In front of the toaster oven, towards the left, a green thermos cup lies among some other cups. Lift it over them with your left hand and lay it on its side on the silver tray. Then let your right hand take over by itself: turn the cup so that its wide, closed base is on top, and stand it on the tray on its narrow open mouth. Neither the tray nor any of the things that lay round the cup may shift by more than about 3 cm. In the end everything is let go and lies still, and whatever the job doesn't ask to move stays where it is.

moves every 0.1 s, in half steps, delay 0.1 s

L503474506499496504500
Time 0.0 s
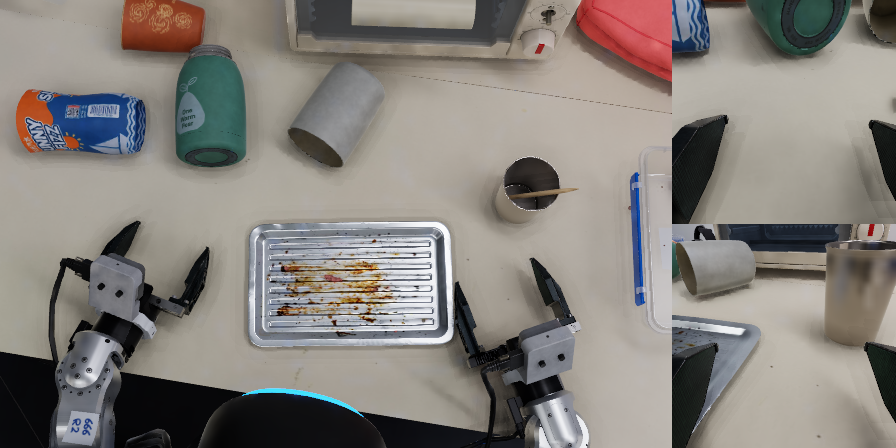C576 R544729295469503595595509531082e540712210 L457731307540530587592491461082e441712220

L506450511497492507500
L520420535492482515500
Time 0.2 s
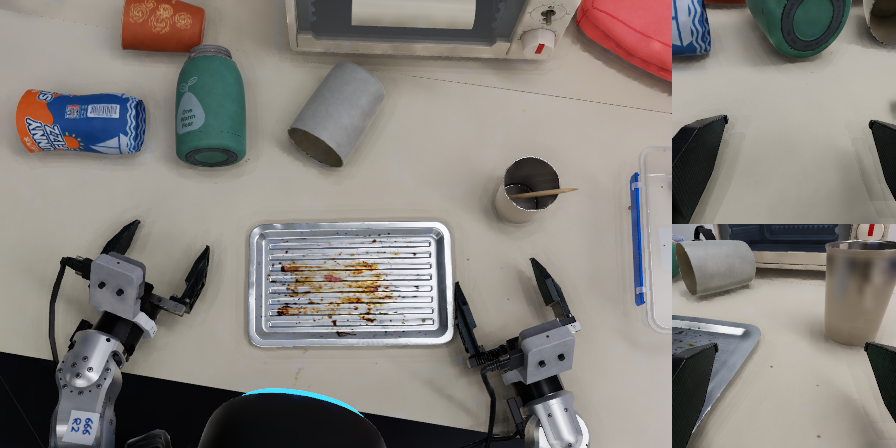C576 R544729295469503595595509531082e540712210 L458727307538531587592493463082e441712221

L532404558489472520500
L549428575484466527500
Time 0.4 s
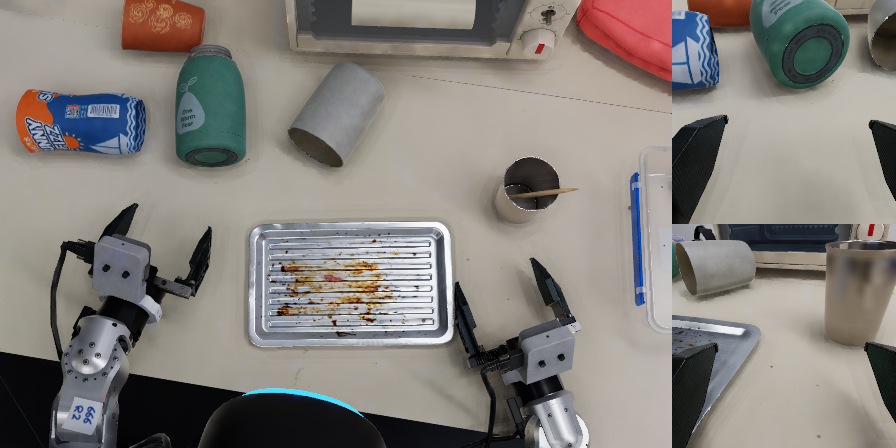C576 R544729295469503595595509531082e540712210 L461717314529532590595497470082e442714230

L554468580479464530500
L541506566478472528500
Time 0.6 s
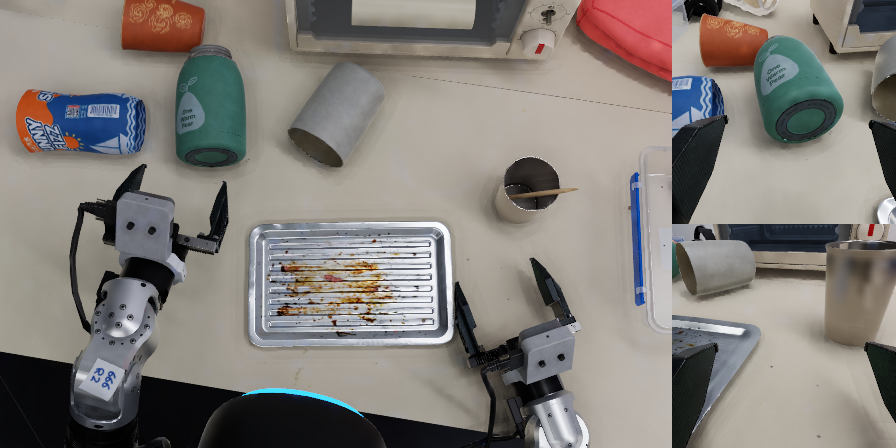C576 R544729295469503595595509531082e540712210 L465711320520535591598501478082e446715241

L525524551482478523500
L510524525488488514500
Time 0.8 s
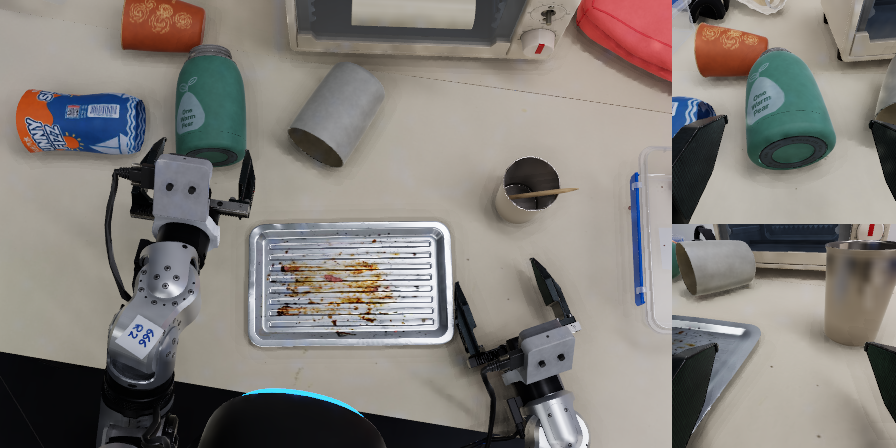C576 R544729295469503595595509531082e540712210 L469711326510541591599507486082e453714251

L506510511495494507500
hold
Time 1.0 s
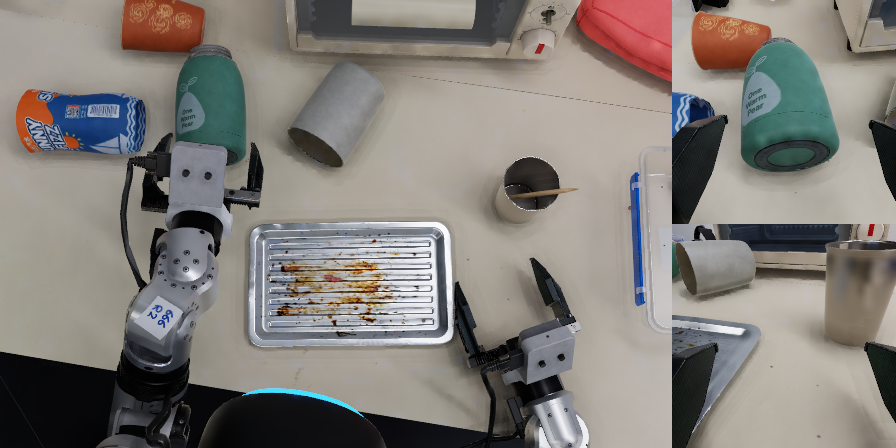C576 R544729295469503595595509531082e540712210 L469714328505545589599510489082e455714253

L503496504
L503496504
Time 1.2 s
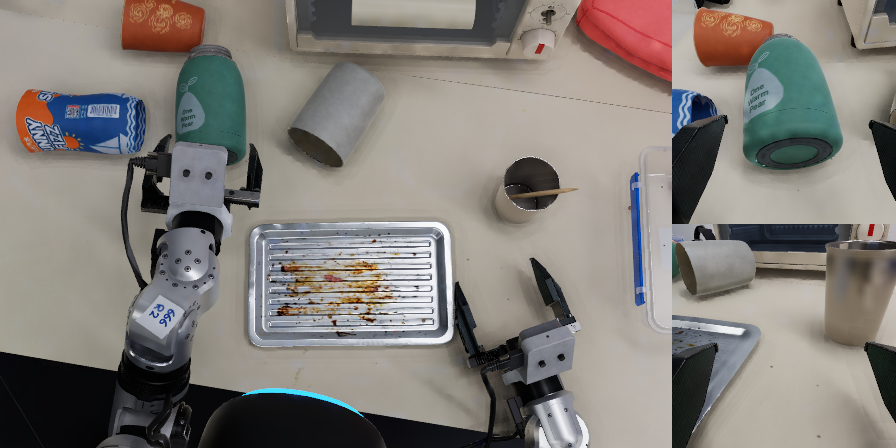C576 R544729295469503595595509531082e540712210 L469714328505545589599511489082e455714253

L505494503
L505494503
L505494503
L505494503
L505494503
L505494503
L505494503
L505494503
L502496502
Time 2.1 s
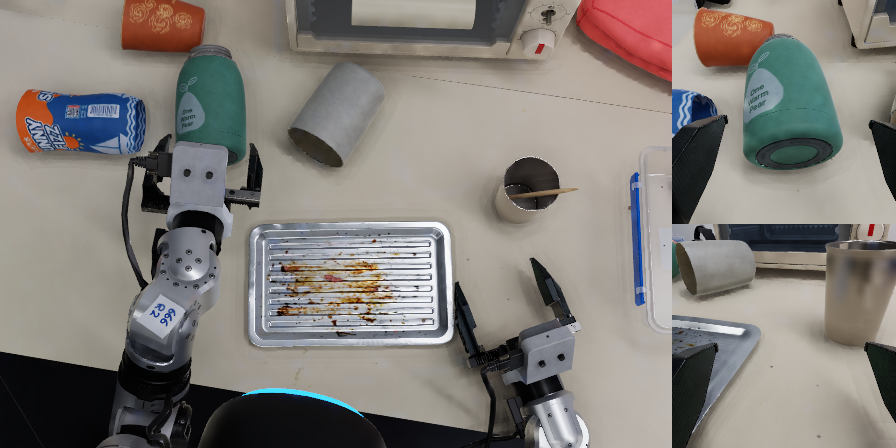C576 R544729295469503595595509531082e540712210 L469714328505545589599511489082e455714254

hold
hold
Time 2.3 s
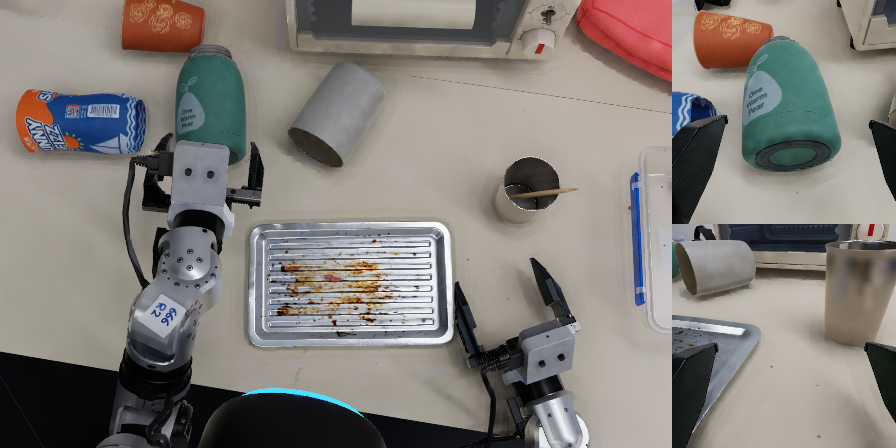C576 R544729295469503595595509531082e540712210 L469713328505545589599511489082e456713254

L500506512496494503500
L500516522493488505500
L495530529489484508500
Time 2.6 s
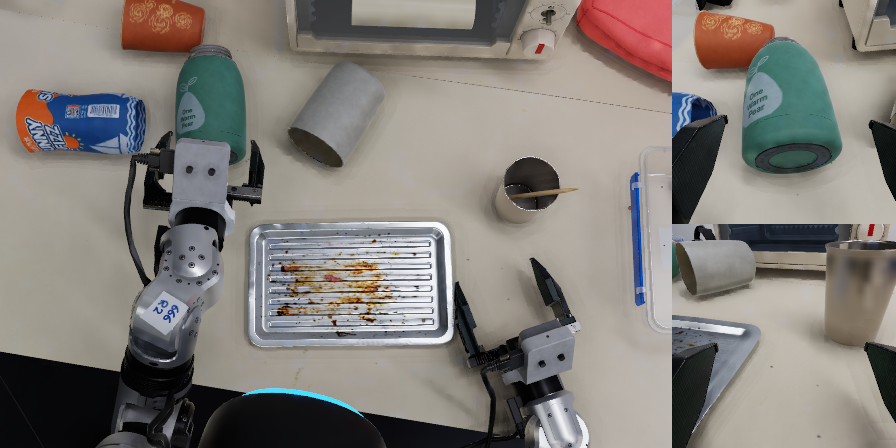C576 R544729295469503595595509531082e540712210 L470714330501547588599512492082e457713255

L491540532487482508500
L489540530489484508500
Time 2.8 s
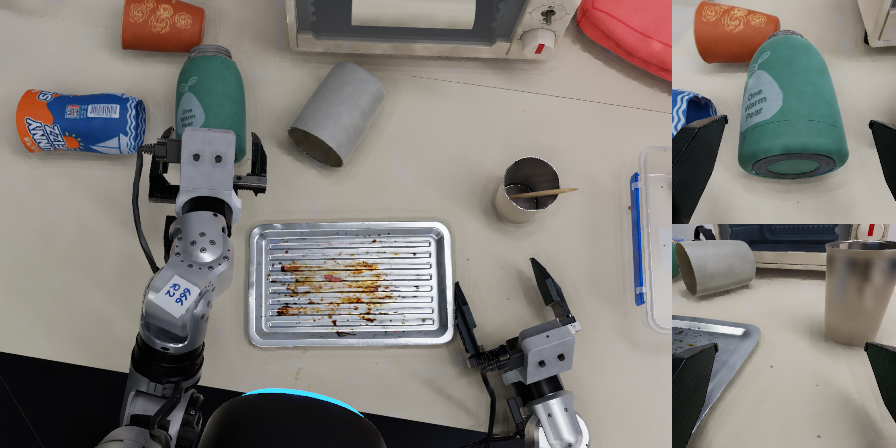C576 R544729295469503595595509531082e540712210 L469717332497549587599514496082e458712257

L490540528491488506500
L489534522494492503500
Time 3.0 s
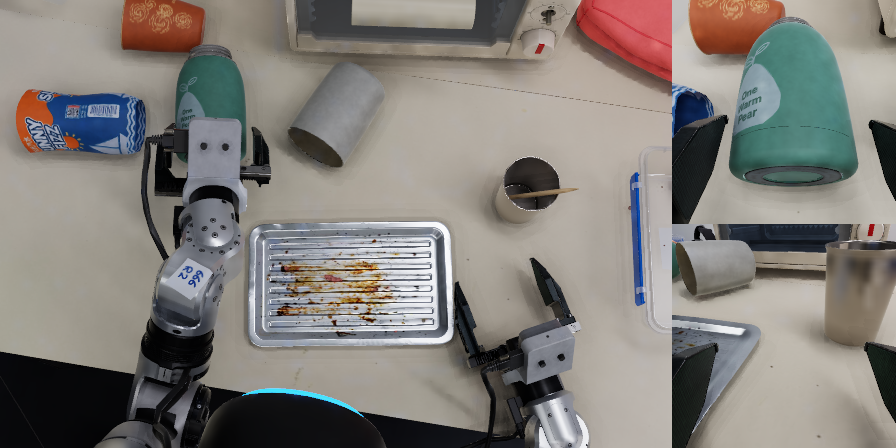C576 R544729295469503595595509531082e540712210 L468721334492552585599516499082e460711258

L493528517
L494518513500498500500
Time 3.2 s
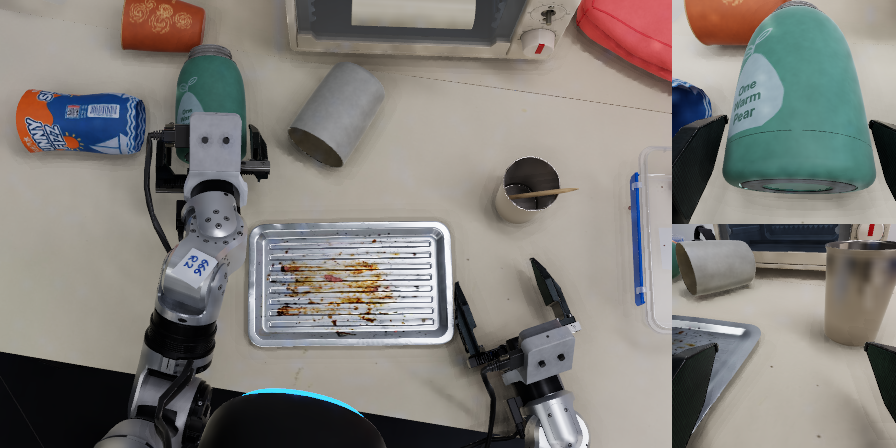C576 R544729295469503595595509531082e540712210 L467725336489554583599517502082e460711259

L496512513
L495510509
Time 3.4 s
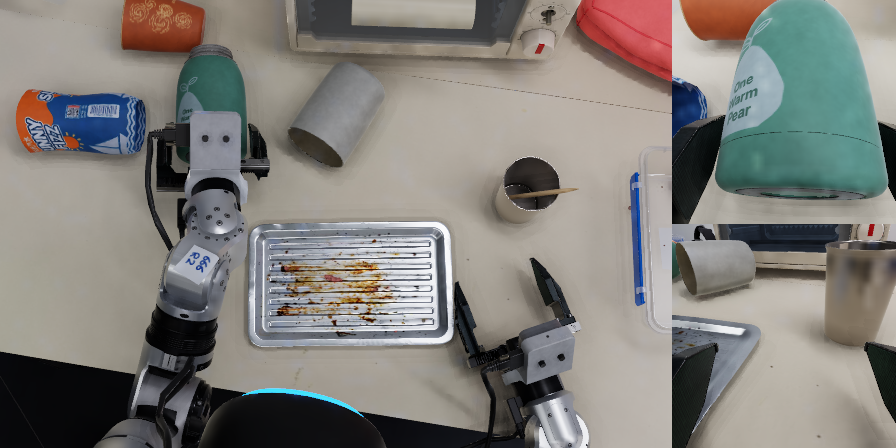C576 R544729295469503595595509531082e540712210 L467726337489554583599517502082e460711259

L497504509
L499498506502498502460
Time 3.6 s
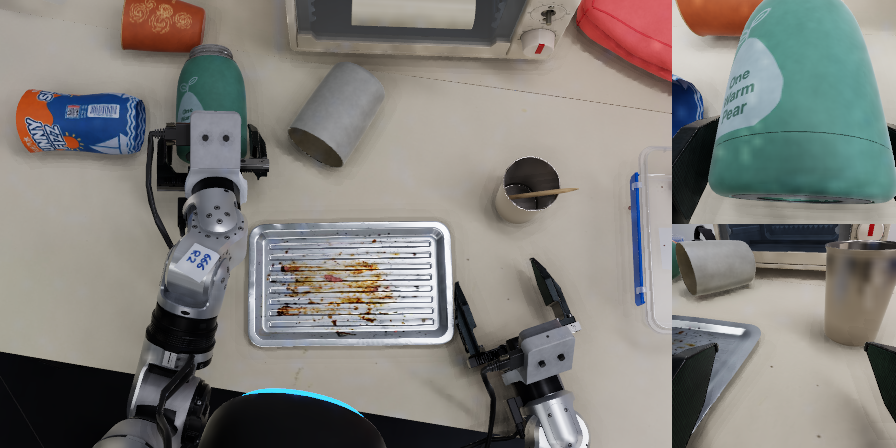C576 R544729295469503595595509531082e540712210 L467727338489554583599517502082e460711259

L499498504500498502460
L500496502500500500460
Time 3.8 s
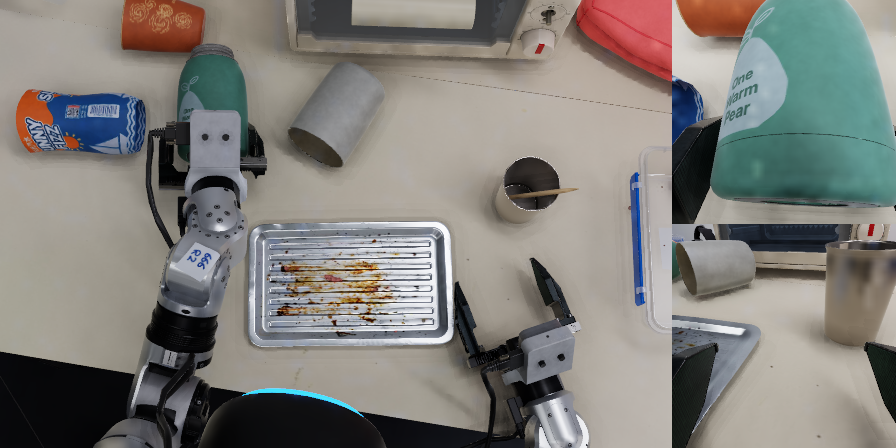C576 R544729295469503595595509531082e540712210 L467727338488554583599517502078e460711259

L500496502502500500460
L500496502502500500460
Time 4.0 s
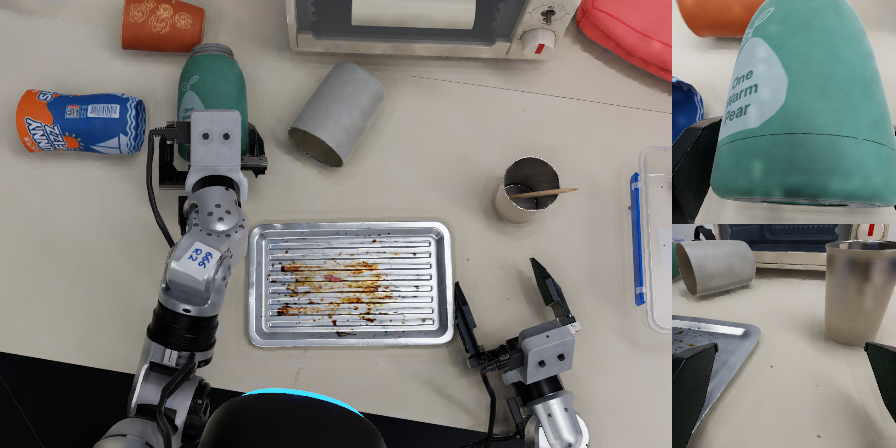C576 R544729295469503595595509531082e540712210 L467727338488554583598517503078e460711259

L500496502
hold
hold
L500496502
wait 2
R500488500499494494500 L500472502504506497490
R498476500498490486500 L502448502505512495490
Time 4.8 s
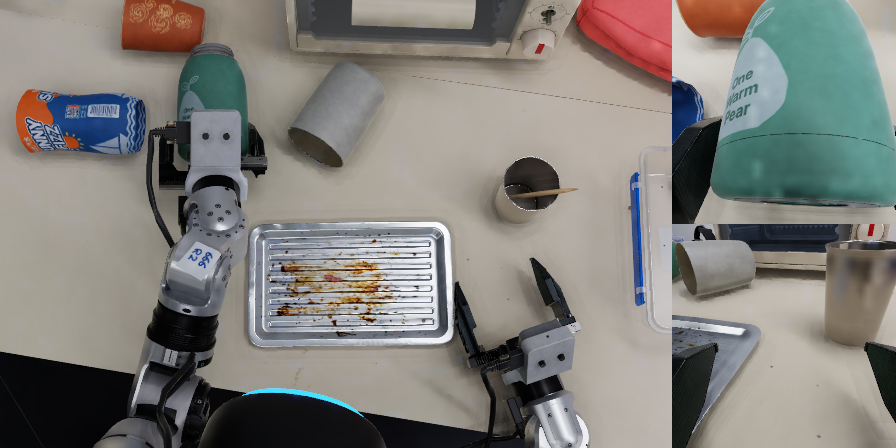C576 R544729296469503595595509531082e540712210 L467727338489554583598517502078e460711259

R496460503496480474500 L502418502514528489490
R494452503494474466500 L509402503521542482490
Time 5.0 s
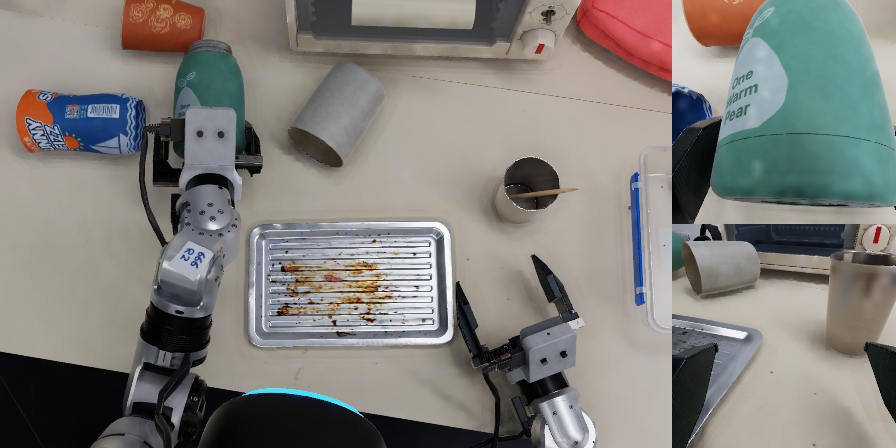C576 R543726296465505593594504535082e543711210 L466723338493553584599516498078e458710260

R494452503494472463500 L515406495523550480490
R495454505496472462500 L522422488521554478490
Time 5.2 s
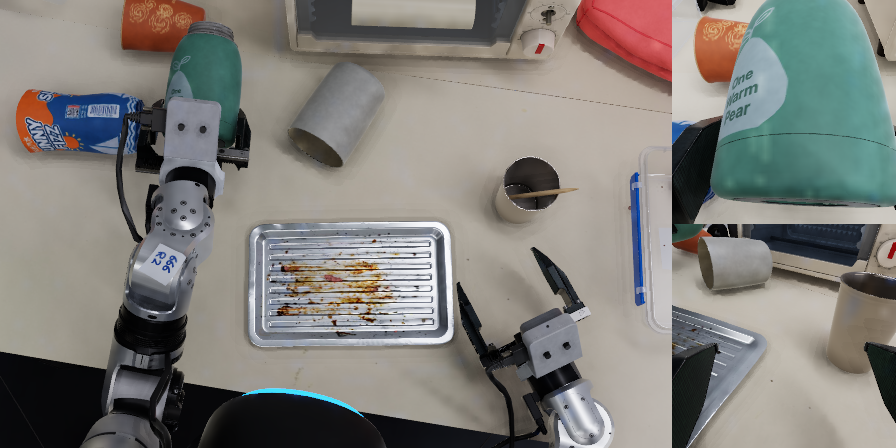C576 R543722296457512590590495543082e548709210 L466714339506547588598513487078e452709261

R495460507495472460500 L539440465517556481490
R497466509495472460500 L550446447517556483490
